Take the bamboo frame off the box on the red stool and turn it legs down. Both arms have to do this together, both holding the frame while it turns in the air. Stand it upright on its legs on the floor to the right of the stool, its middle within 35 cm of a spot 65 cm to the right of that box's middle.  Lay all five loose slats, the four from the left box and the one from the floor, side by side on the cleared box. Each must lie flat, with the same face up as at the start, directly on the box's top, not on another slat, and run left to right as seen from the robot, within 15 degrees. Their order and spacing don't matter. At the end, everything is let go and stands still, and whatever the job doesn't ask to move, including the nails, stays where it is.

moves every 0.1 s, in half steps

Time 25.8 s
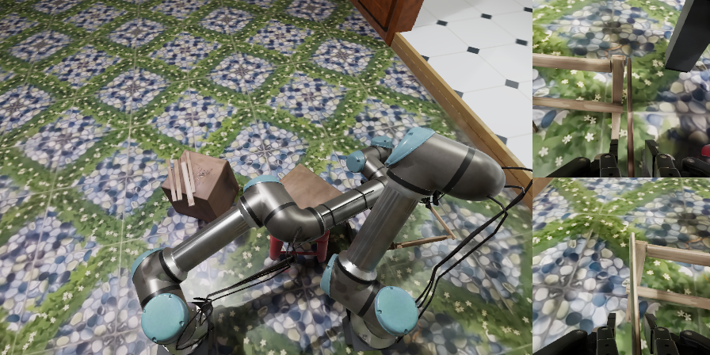C555 R667766395528579446408506461039 L610767385511584446403497476034

R520402525502500500513 L403390578508500501509
R535398516 L391390579508498501500
R546394509 L383392579510498503500
R554394506 L379392578510498503500
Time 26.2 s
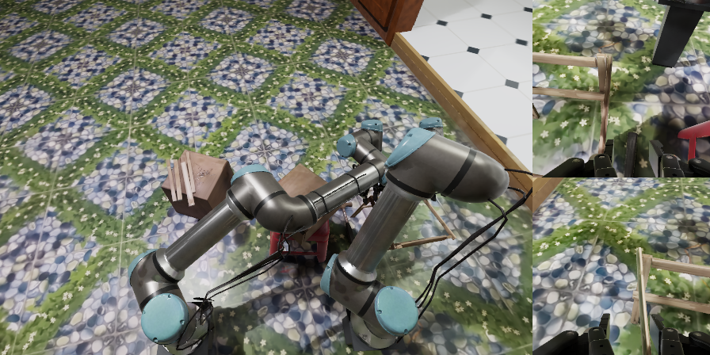C555 R670754397528580447408506461045 L598754394511585449403497475040

R556392504 L379392578510500503500
R558392502 L377392578508500503500
R558392502 L377392578508500503500
R558392500 L377392578508500503500
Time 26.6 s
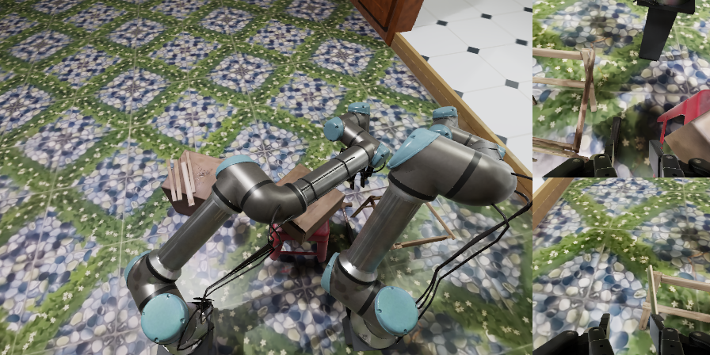C555 R677742398528580447408506461045 L584741404510587452403497475040

R558392500 L377392580508500503500
R558392500 L377392580510498503500
R558392500 L377392580510498503500
R544416501 L408416560508500501500
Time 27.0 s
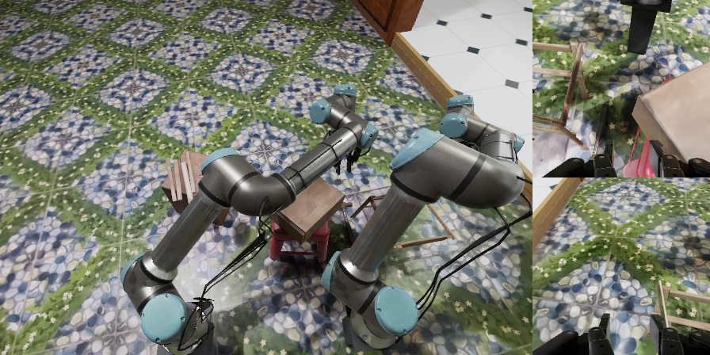C555 R684729398528580447408506461045 L569729413509589455403497474040

R530442500 L437442540
R518466499 L465466522
R510482499 L481480511
R506490498 L492488505
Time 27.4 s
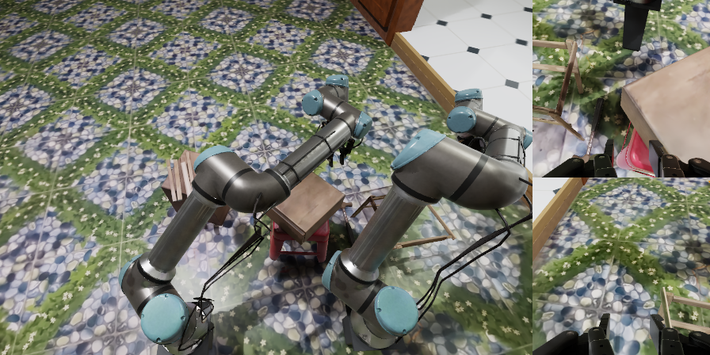C555 R686724398528580447408506461045 L563724417509590457403497475040

R504492498 L496492504
R502494500 L498494502
hold
hold
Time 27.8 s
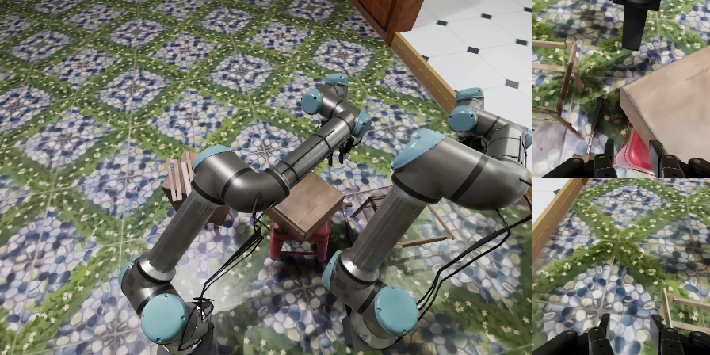C555 R687723398528580447408507461045 L563723417509590457403498475040

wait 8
L496504504
L481508513502498500500
L456514529504498498500
L425522549508498499500
L387528569512498497500
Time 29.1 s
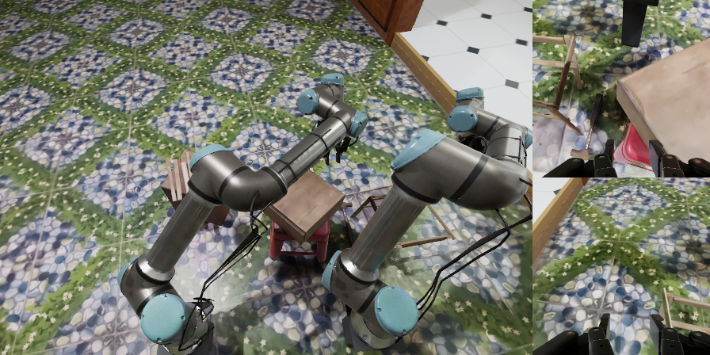C555 R687723398528580447408507461045 L559725420510591459403498474040

L352538583514498497500
L318546590518498495500
L284554590520498497500
L252562584524498498500
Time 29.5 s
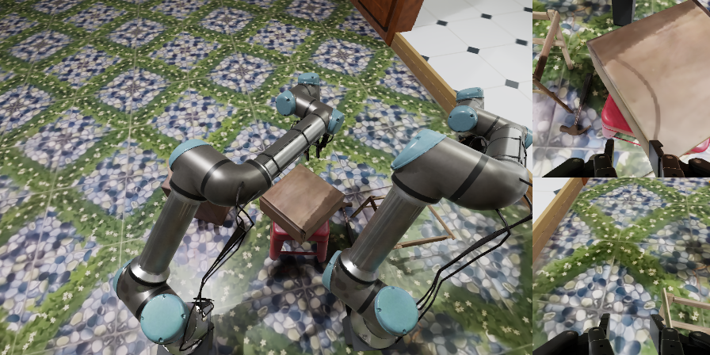C555 R687723398528580447408507461045 L542729429511593464404501473040

L300548559518498499500
L278554548520498499500
L257558532520498501500
L304546521516498501500
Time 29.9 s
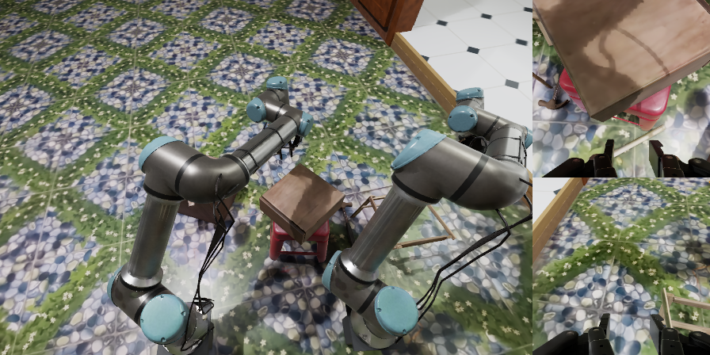C555 R687723398528580447408507461045 L512736438512596473404504473040

L273554507518498503500
L250558490520498503500
L296548487516498503500
L270554467518498505500
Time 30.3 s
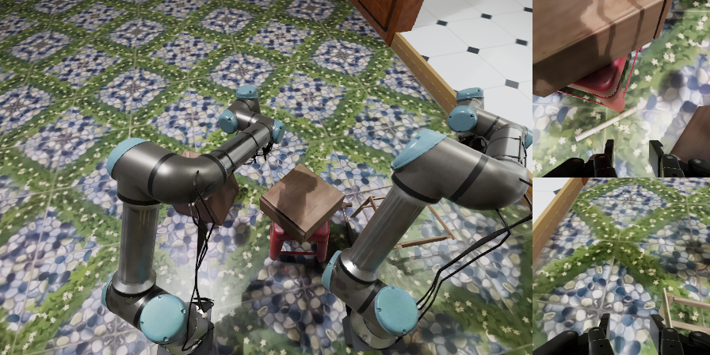C555 R687723398528580447408507461045 L485743438511597481404505472040

L255558446520496507500
L303546451516498505500
L284550432518496507500
L277552411517496509500
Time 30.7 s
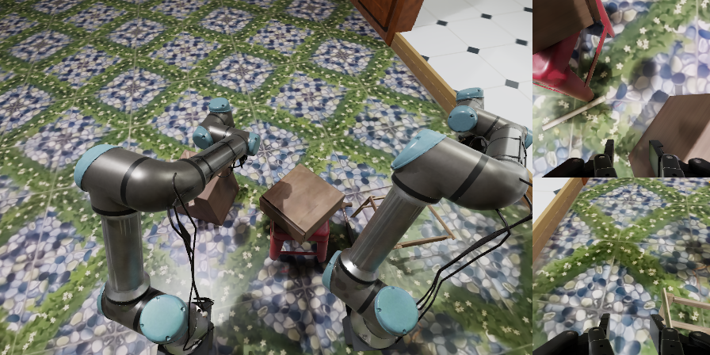C555 R687723398528580447408507461045 L462748433509599487404505472040

L265556390517496511500
L316546408513498509500
L322544398511498509500
L335542393511498509500
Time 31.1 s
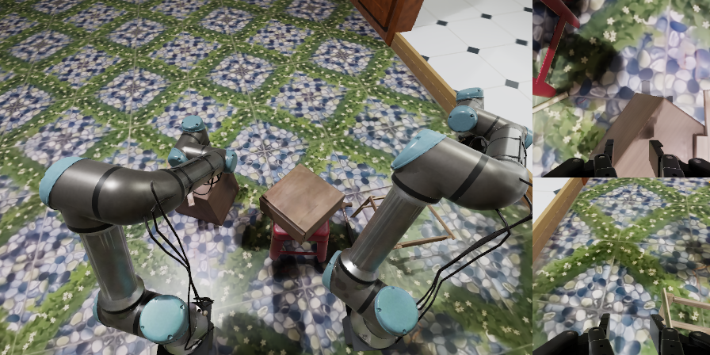C555 R687723398528580447408507461045 L435755420505600494404503471040

L341540385511498509500
L353536388509498509500
L378530400507498509500
L411522424506498506500
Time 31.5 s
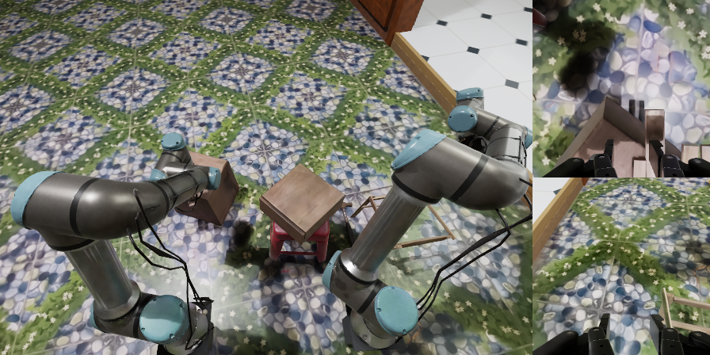C555 R687723398528580447408507461045 L419759409502600498405502470040

L443514448504498504500
L466508470
L483504483
L491502491
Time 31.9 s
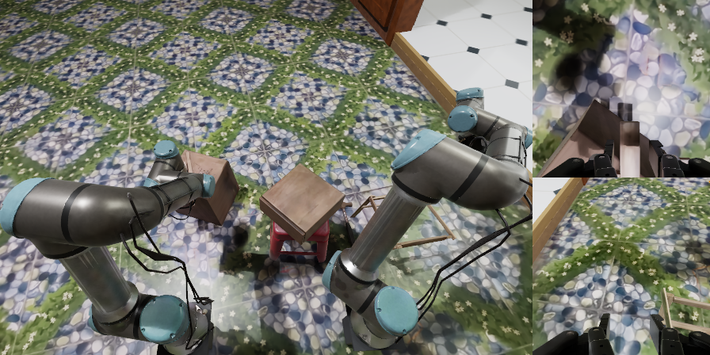C555 R687723398528580447408507461045 L412761403501600500405500469040

L494502496
L496502498
hold
hold
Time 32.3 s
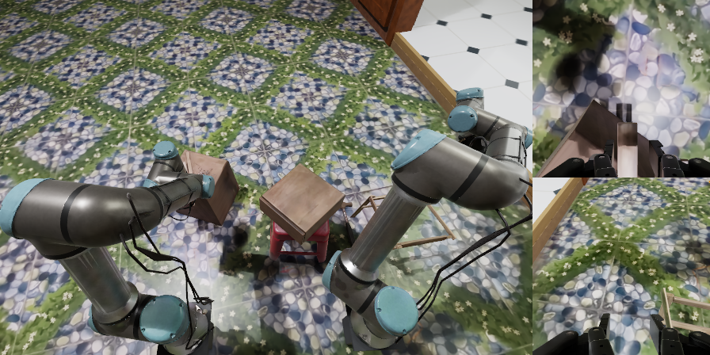C555 R687723398528580447408507461045 L411761402500600500405500469040

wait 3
L504510502
L506522502
L506530502
L506538500
L506534500
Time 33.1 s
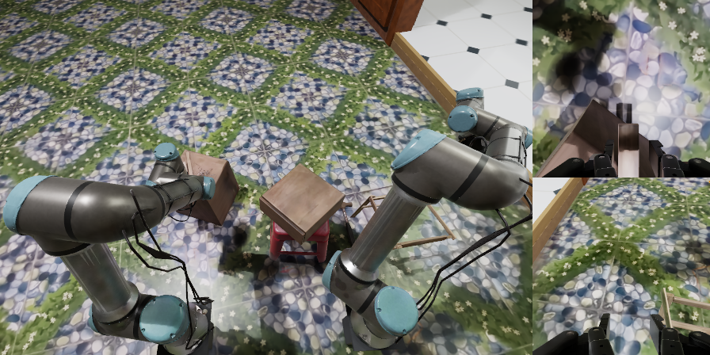C555 R687723398528580447408507461045 L412764403500600500405500469040

L504530498
L504520498500500500460
L502514498500500500460
L502508498500500500460
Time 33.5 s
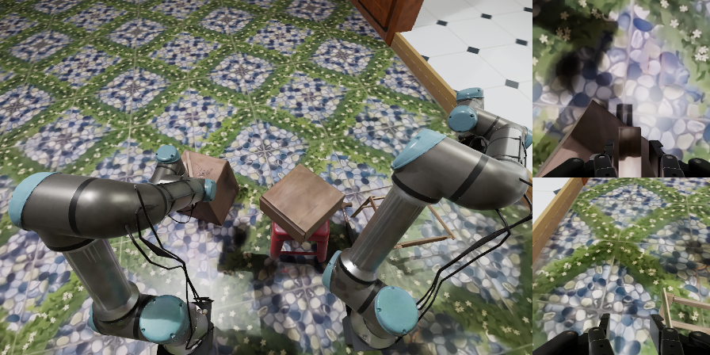C555 R687723398528580447408507461045 L412766402500600500405500469035

L502506500
L502504500500500500470
L502504500500500500479
L502502498498500500479
L502502498498500500479
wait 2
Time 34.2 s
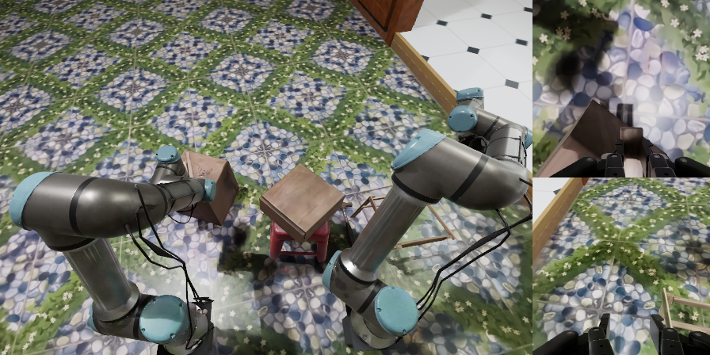C555 R687723398528580447408507461045 L412766403500600500405500469021

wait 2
L506484498
L510466497500504500490
L531432490500514500490
L551400485502524500490
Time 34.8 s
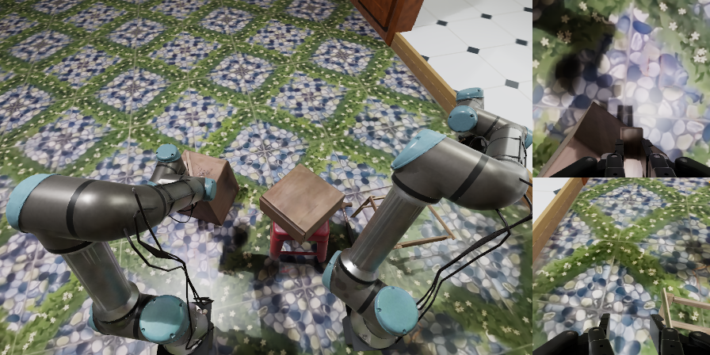C555 R687723398528580447408507461045 L413763402500600500404500471021

L574382479500534500490
L592372472500542500490
L602370467500548500490
L609370465500552500490
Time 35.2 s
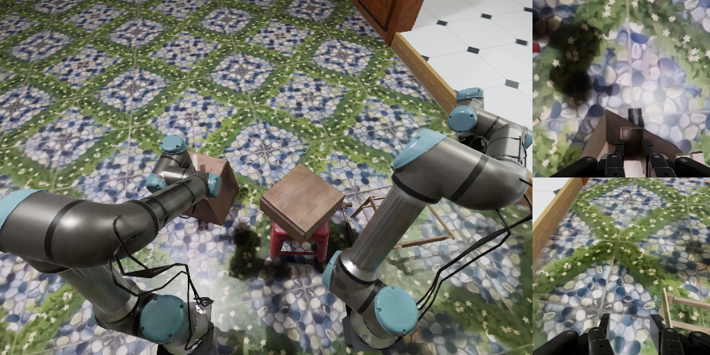C555 R687723398528580447408507461045 L423749399500600499401500487021

L611370463500552500490
L613370463502554500490
L586400472502540500490
L559430480502528500490
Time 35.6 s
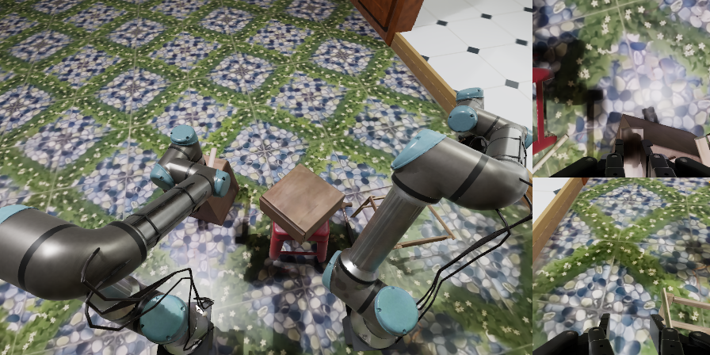C555 R687723398528580447408507461045 L436735395500600500400500507021

L535460488500516500490
L518478495500508500490
L508488499
L504492500
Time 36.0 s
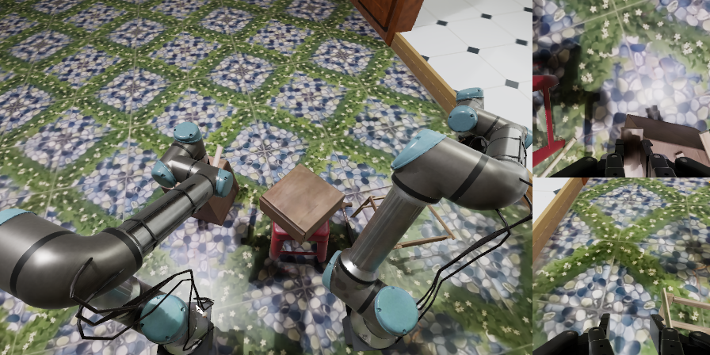C555 R687723398528580447408507461045 L439731393500600500401500512021

L502496500
hold
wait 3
L510502501500506500490
L536502498500520500490
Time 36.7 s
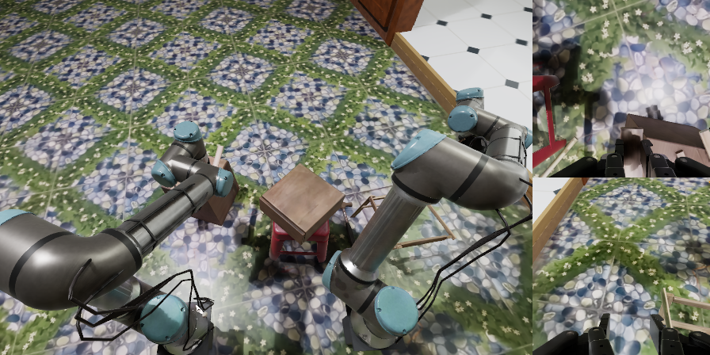C555 R687723398528580447408507461045 L439731393500600500401500513021

L574504495500544500490
L621504490500570500490
L666506479500596500490
L703508465500618500490
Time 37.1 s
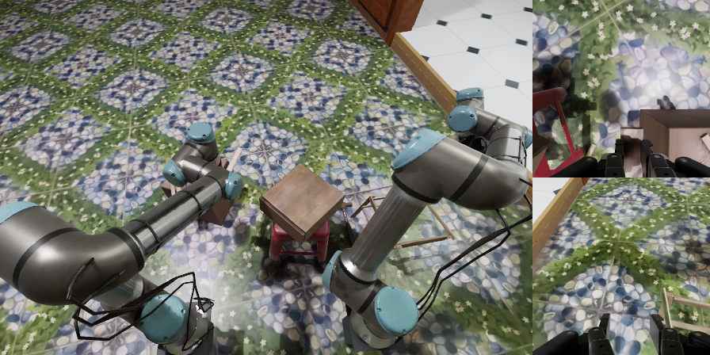C555 R687723398528580447408507461045 L452731392500600500407500538021

L728508447500634500490
L741510430500642500490
L740510411500644500490
L729510401500640500490
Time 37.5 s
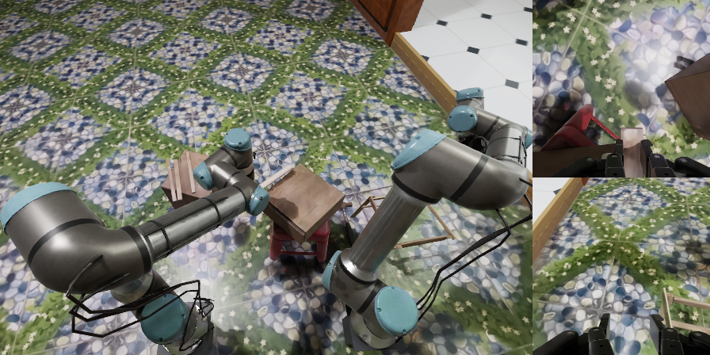C555 R687723398528580447408507461045 L480732385500600500443500582021

L705508397500628500490
L671508405500608500490
L625506424500580500490
L579506449500552500490
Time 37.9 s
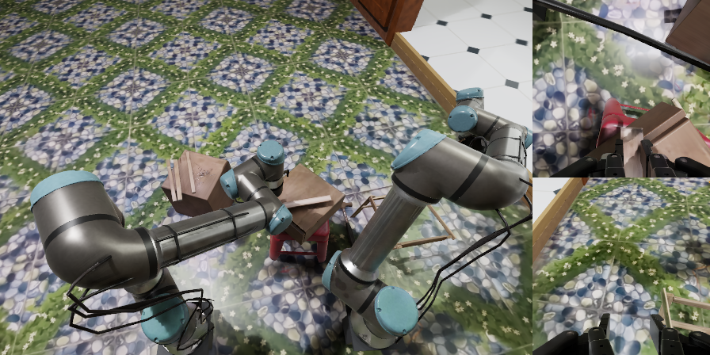C555 R687723398528580447408507461045 L500732375500600500483500599021

L546504469500530502490
L523504483500516502490
L510502493500508502490
L504502496
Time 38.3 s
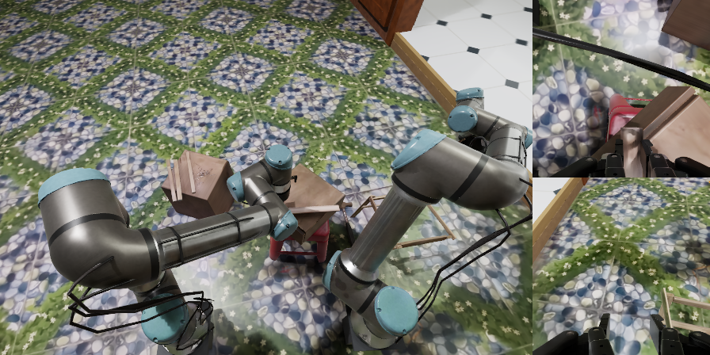C555 R687723398528580447408507461045 L506732371500600500496500600021

hold
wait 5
L500510500
L500520500
L500526500
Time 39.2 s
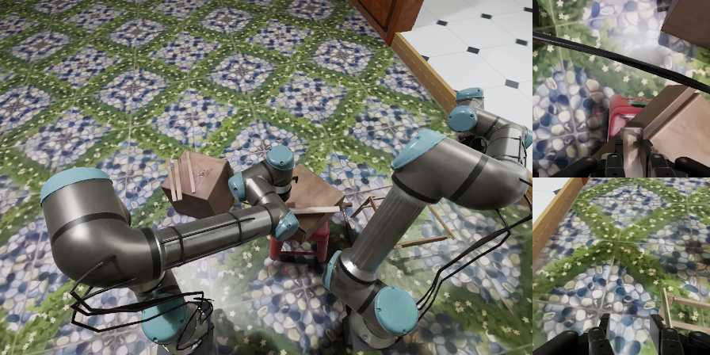C555 R687723398528580447408507461045 L506733371499600500497500600021

L498530500
L498526500
L498520500
L498514500500500500514
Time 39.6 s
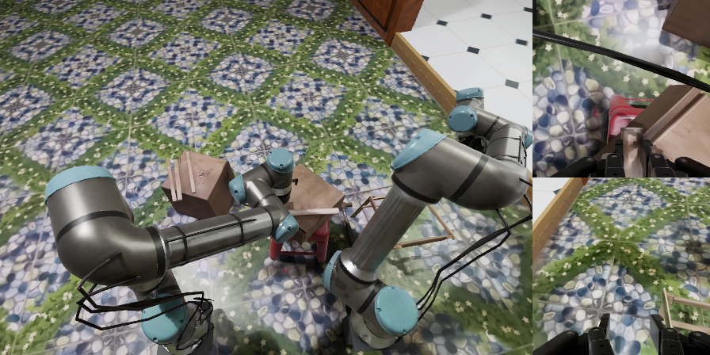C555 R687723398528580447408507461045 L506736371500600500497500600021

L498510500500500500511
L498506500500500500511
L498504500500500500511
L498502500500500500511
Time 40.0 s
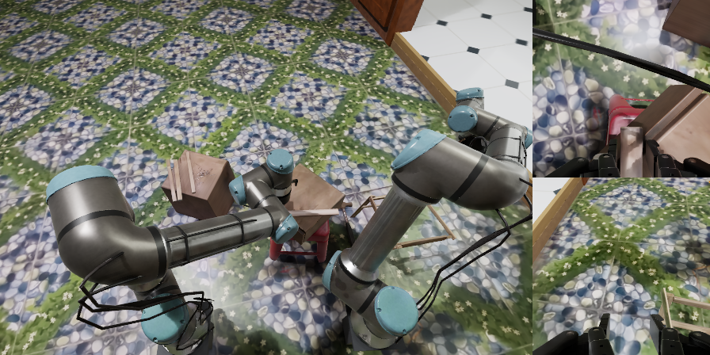C555 R687723398528580447408507461045 L506737371500600500497500600034

hold
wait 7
L498480502
L494460504500498500500
L471428518500490500532
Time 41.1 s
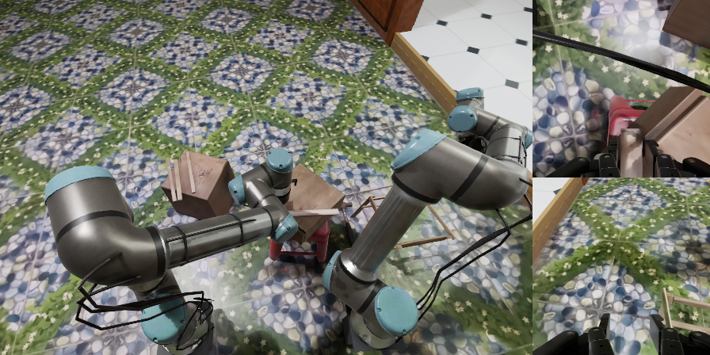C555 R687723398528580447408507461045 L505736371499600500496500600032

L450402531500484498532
L454418529500486498532
L465438522500490498532
L479462513500494498523
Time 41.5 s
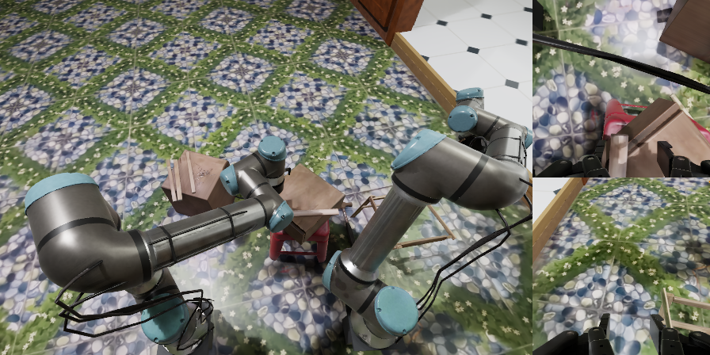C555 R687723398528580447408507461045 L500727374500600500491500600061

L490480507500496500508
L496490504
L500494502
L500496500
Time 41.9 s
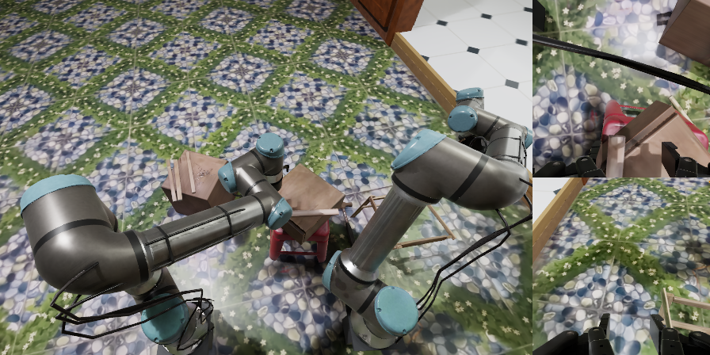C555 R687723398528580447408507461045 L499725375500600500490500599065

hold
hold
L495502510500496500500
L478510537500482500500
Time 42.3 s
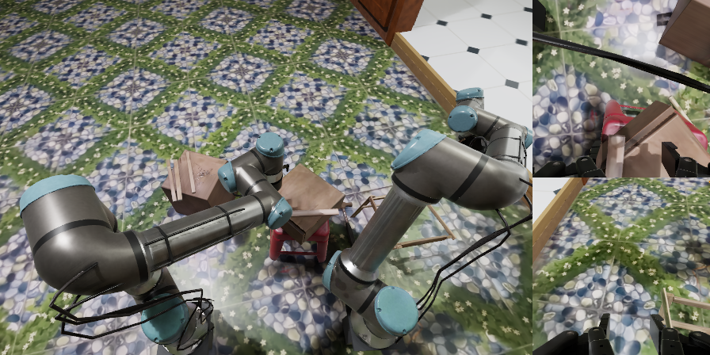C555 R687723398528580447408507461045 L499724375500600500489500599065

L449522579500460500500
L410540624500432500500
L363556669500406500500
L310574702500382500500
